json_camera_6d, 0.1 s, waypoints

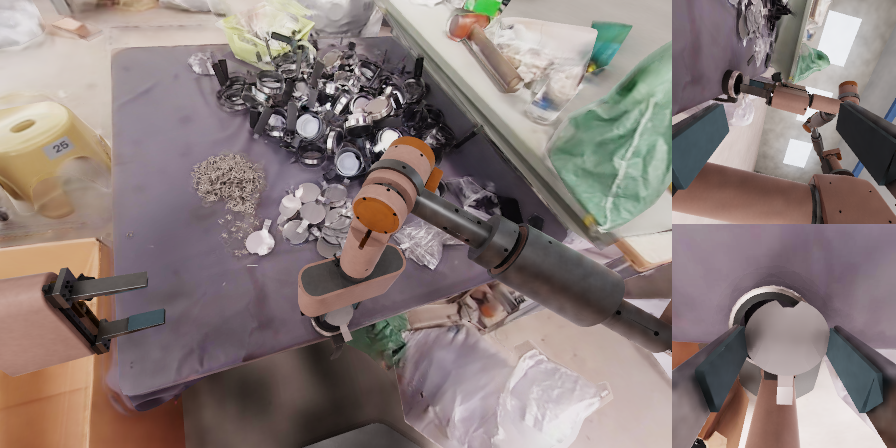R 4 144 531, -13 54 83, 93 -23 30, 55. L -247 101 398, 93 -16 33, 11 -73 -67, 76. Camera 575, 13 -54 -83
{"right": {"position": [0.004, 0.144, 0.531], "rotation": [-0.353, -0.807, 0.473, 0.927, -0.232, 0.295], "gripper": 0.055}, "left": {"position": [-0.247, 0.101, 0.398], "rotation": [-0.350, -0.660, 0.665, 0.111, -0.734, -0.670], "gripper": 0.076}}

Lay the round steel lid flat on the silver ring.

{"right": {"position": [-0.005, 0.146, 0.530], "rotation": [-0.350, -0.815, 0.461, 0.928, -0.234, 0.291], "gripper": 0.051}, "left": {"position": [-0.248, 0.100, 0.399], "rotation": [-0.351, -0.659, 0.666, 0.112, -0.735, -0.669], "gripper": 0.075}}
